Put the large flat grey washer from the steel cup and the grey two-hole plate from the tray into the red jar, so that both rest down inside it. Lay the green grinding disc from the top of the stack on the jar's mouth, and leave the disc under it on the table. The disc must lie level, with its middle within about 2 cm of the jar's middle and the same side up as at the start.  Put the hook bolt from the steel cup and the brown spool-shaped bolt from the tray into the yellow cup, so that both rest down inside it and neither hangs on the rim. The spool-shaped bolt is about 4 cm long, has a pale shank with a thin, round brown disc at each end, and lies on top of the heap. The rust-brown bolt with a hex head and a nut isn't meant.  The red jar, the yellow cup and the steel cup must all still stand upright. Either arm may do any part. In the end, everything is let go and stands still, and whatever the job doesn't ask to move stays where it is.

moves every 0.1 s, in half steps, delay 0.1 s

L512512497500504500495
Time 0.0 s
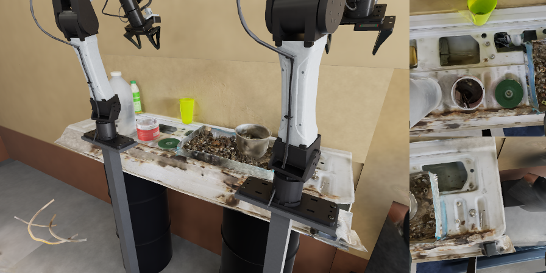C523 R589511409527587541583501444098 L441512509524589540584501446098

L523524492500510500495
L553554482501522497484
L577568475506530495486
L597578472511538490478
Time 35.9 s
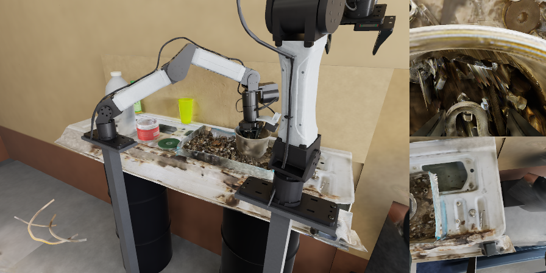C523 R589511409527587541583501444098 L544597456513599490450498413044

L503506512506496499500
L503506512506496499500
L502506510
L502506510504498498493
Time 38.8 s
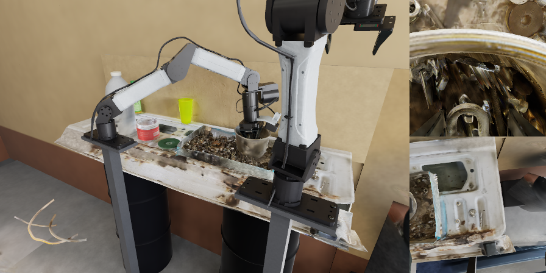C523 R589511409527587541583501444098 L545597456514599491452499412049

L504488503499498498491
L505486506496498497493
L505486506497500499493
L500488504
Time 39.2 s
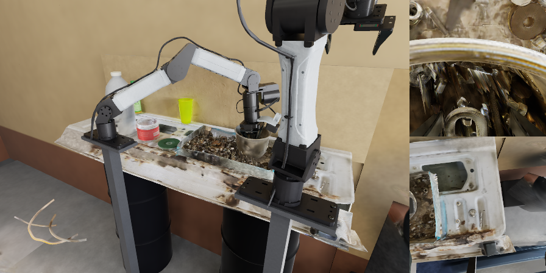C523 R589511409527587541583501444098 L545597456514599493452501412047

L500488504
L497488504
L497486504
L497488504
L497488504
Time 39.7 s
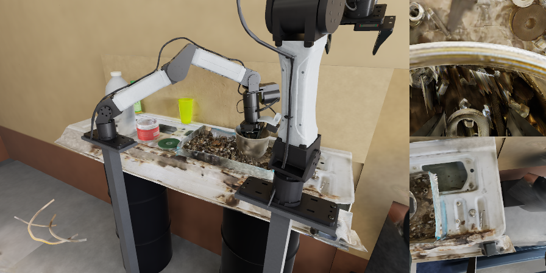C523 R589511409527587541583501444098 L546597456515599493452501412044

L497488504
L498490501
L497494499
L496498497
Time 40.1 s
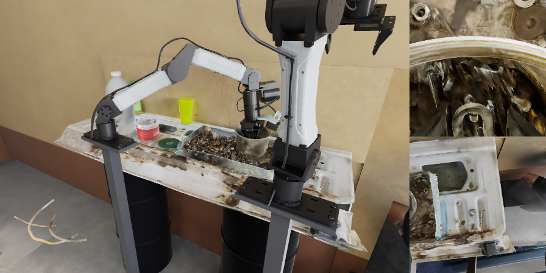C523 R589511409527587541583501444098 L546596457515599492452500412044

L496500495
L496500495
L497500495
L499500494
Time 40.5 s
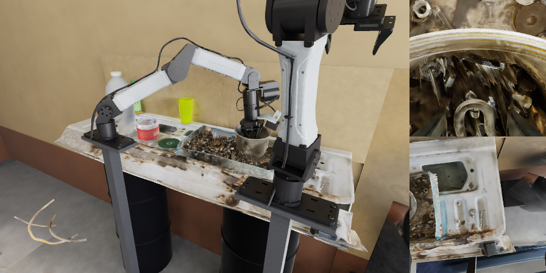C523 R589511409527587541583501444098 L546596457514599492453500412044

L499500494
L501500493
L501500493
L500500496
hold
L499500498497500499493
L501500497499500498493
L499500498500500500486
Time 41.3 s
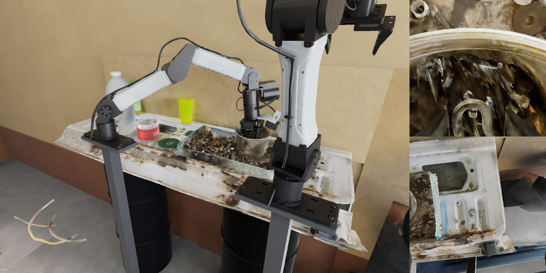C523 R589511409527587541583501444098 L545596457514599491452499412039

L500500500500500500486
L500500500500498500486
L497500499500500500486
L497500499500500500493
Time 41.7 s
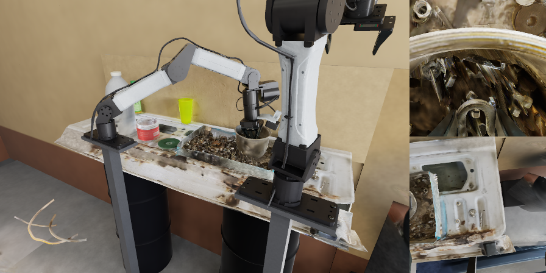C523 R589511409527587541583501444098 L546596457515599492453499412028

L497502499500500500493
L497502499500500500493
hold
hold
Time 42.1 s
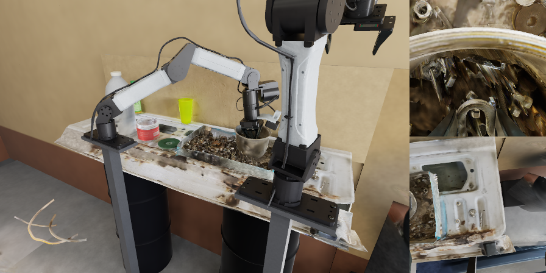C523 R589511409527587541583501444098 L546596457515599492453500412028

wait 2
L499498498
L500494500
L502482499499500498490
L504470498498500496490
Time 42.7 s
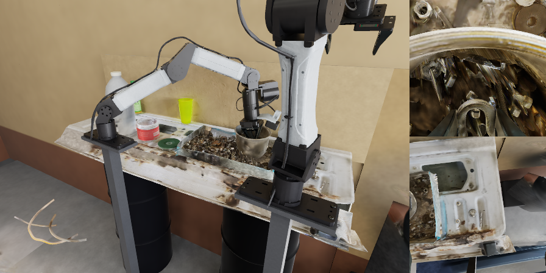C523 R589511409527587541583501444098 L546596457515598492453500412028

L504444500497500493490
L503420501498500490490
L500384509497498484490
L499352516498496477490
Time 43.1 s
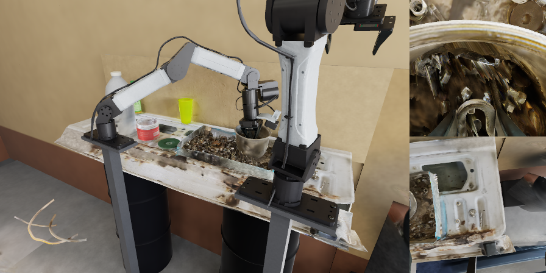C523 R589511409527587541583501444098 L545595457514599491453498412028

L478346548503480470490
L455358583511464466490
L434390613514452465490
L441410634519444460490
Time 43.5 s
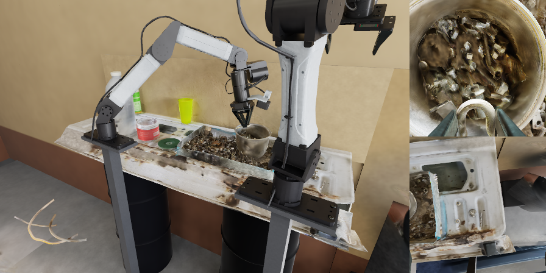C523 R589511409527587541583501444098 L535578462521597491460501408028

L443432646524442458490
L445444652526442457490
L442448653528442456490
L442446658530442455490
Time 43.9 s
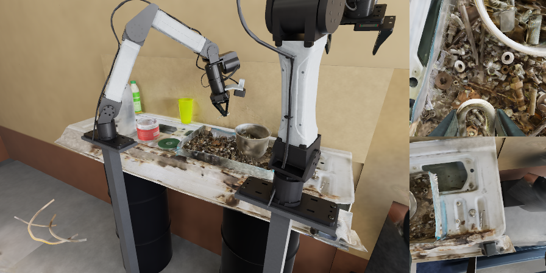C523 R589511409527587541583501444098 L519574478530595503484508402028

L441442661531442454490
L439438661531442454490
L435438663534444455490
L431436663535444457490
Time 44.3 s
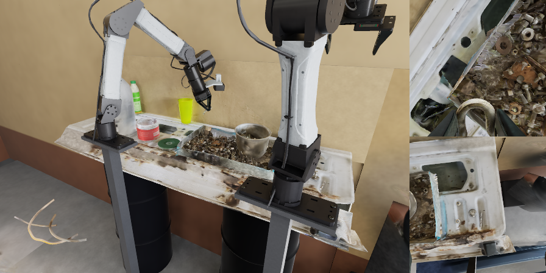C523 R589511409527587541583501444098 L500574501538590523519516403028

L429436664535444457490
L427434665534444460490
L425434664535444461490
L421432661536446463490
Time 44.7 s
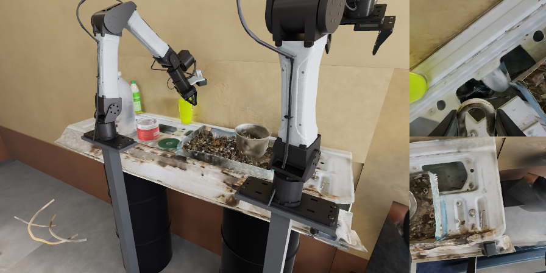C523 R589511409527587541583501444098 L485573519540583539545519413028

L432434642535452466490
L442438629532458469490
L465446598528470476490
L479458578523478483490
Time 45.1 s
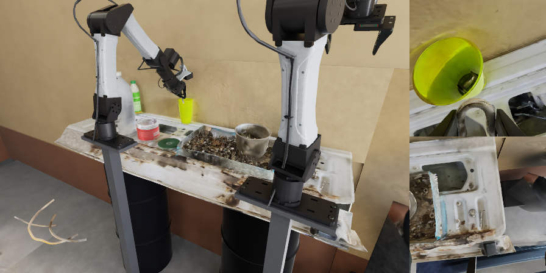C523 R589511409527587541583501444098 L470569540537573558570520431028

L494466554518486487490
L500468542515490491490
L502466537516492492490
L501468535514492493490
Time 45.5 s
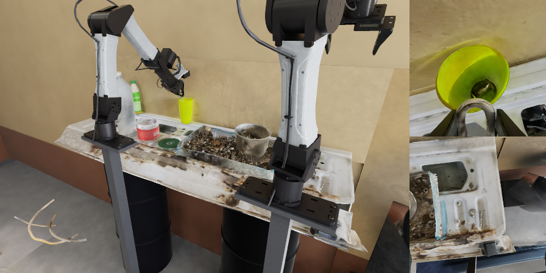C523 R589511409527587541583501444098 L468569544536570562574519435028

L501468535514492493490
L500470533514492493490
L501472530513494494490
L502476523510496498490
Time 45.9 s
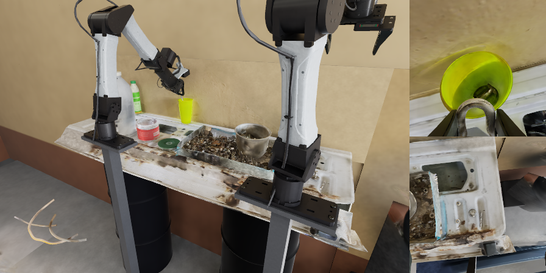C523 R589511409527587541583501444098 L468567546537567564575519437028

L503482516508498498490
L503484512
L503490507
L502494504
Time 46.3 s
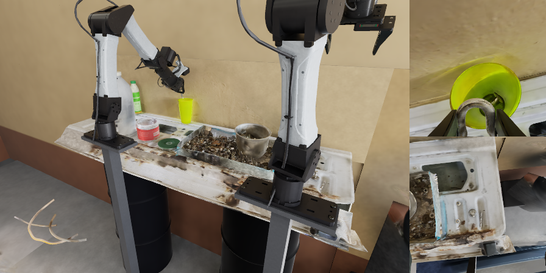C523 R589511409527587541583501444098 L468565548537564567576520439028

hold
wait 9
L503506505
L506510513
L514518531
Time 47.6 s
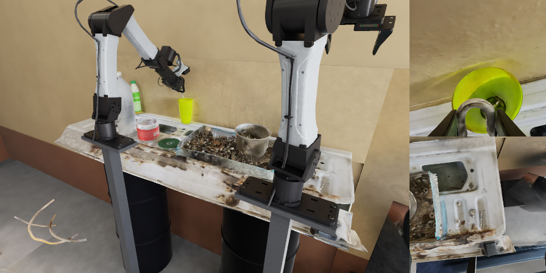C523 R589511409527587541583501444098 L469565549537564568576521439028

L521520545
L521528545
L519530540
L511538524
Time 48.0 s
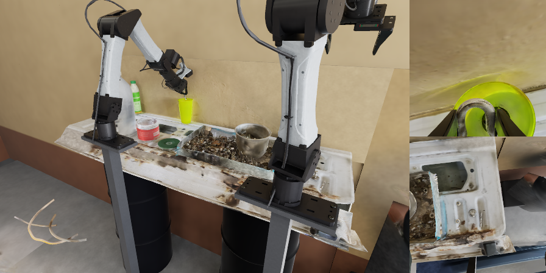C523 R589511409527587541583501444098 L472570555536566566576520439028

L507540514
L504530509
L503522505
L498514501
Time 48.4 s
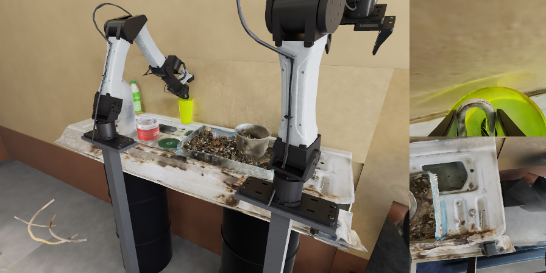C523 R589511409527587541583501444098 L473575557536566566576520439028

L496512495
L495514494500500500514
L496516491498500501510
L495516489498500501506
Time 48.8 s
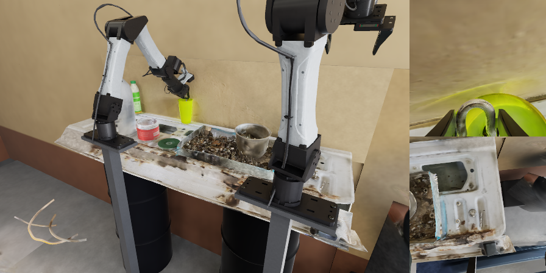C523 R589511409527587541583501444098 L473575559537563568577521439035

L495518489
L495516489
L497510495
L499506498
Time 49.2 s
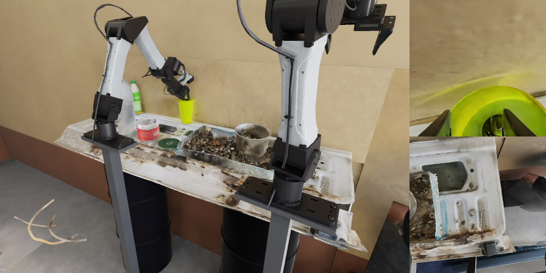C523 R589511409527587541583501444098 L473577558536564568576521439037

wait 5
L498492496
L497484495
L495462489
L492438484
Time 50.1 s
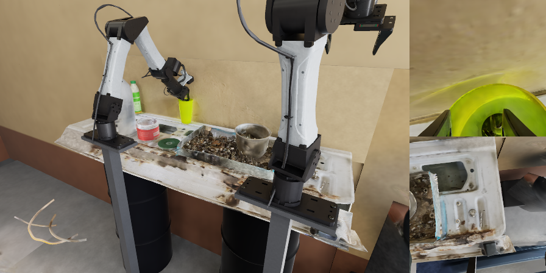C523 R589511409527587541583501444098 L473577557536564567576521439037

L499420456496510506500
L511406435495520513500
L530424395490538525500
L547452365483552534500
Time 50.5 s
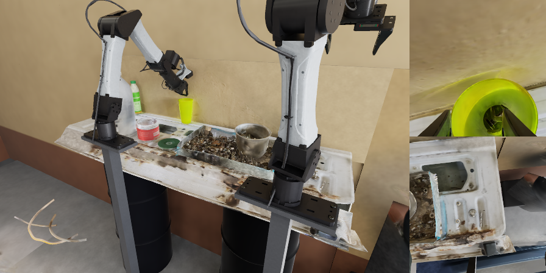C523 R589511409527587541583501444098 L472568553536566565573523436037

L555490339478560542493
L550514330477562544493
L544530327477564546495
L536538324477562546500
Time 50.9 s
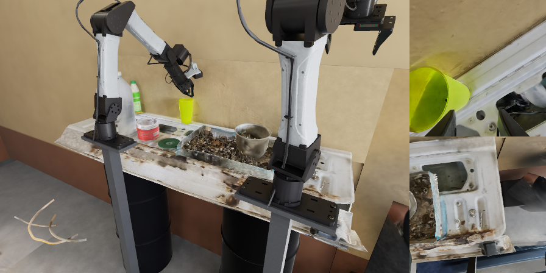C523 R589511409527587541583501444098 L481567534539577551551528418031

L530544324478562548500
L526542326481560549500
L525540331481558549500
L524544334481558549500
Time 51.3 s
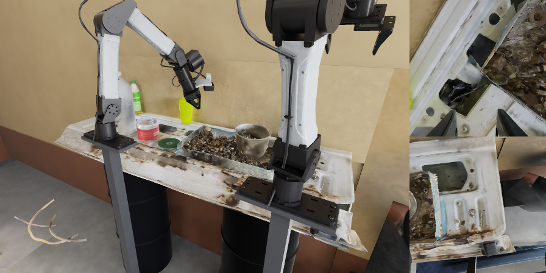C523 R589511409527587541583501444098 L492575503534590527509525404030

L526546340480556551500
L528542343481556549500
L529538345481556549500
L524536345481556549500
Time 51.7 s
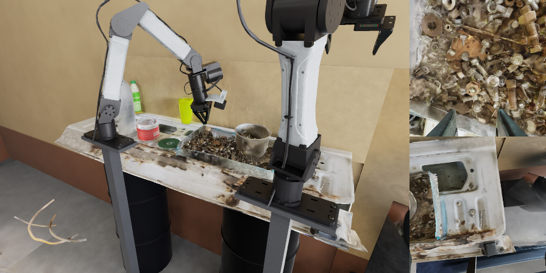C523 R589511409527587541583501444098 L500584477519598510472515405030

L526530357486540540500
L527526366489522527500
L526524382491508519500
L530524395493498512500
